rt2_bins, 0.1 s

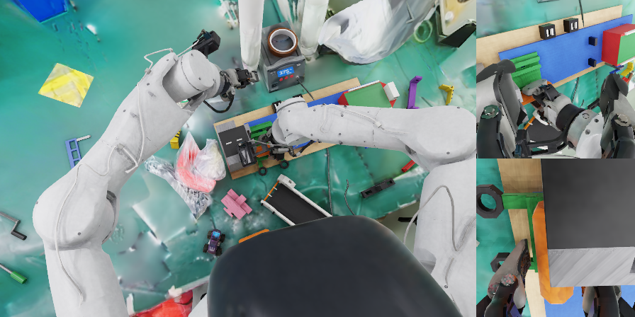R 416 -130 47, 1 20 -98, 100 6 3, 45. L 557 -81 247, 22 -55 -81, -3 -83 56, 70. Camera 193 25 1044, 21 -5 -98, -25 -97 0

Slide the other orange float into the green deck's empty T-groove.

0 128 129 128 128 128 128 149 128 128 128 128 128 128 106
